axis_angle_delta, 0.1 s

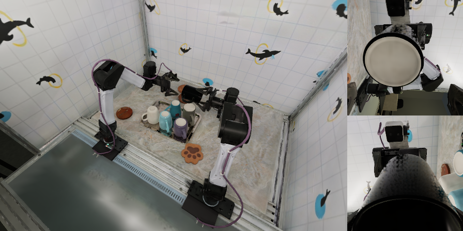R 379 -43 219, 0 100 -2, -9 -2 -100, 80. L 374 83 233, 1 -100 0, 4 0 100, 92. Camera -249 -264 783, 58 34 -74, 51 -86 0

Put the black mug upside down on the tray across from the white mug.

right position: -0.2 0.0 1.3; rotation: 0.26 -0.97 -0.01 4.1; gripper: 6.4
left position: -0.1 0.0 0.3; rotation: 0.03 -0.98 0.19 1.3; gripper: 9.2
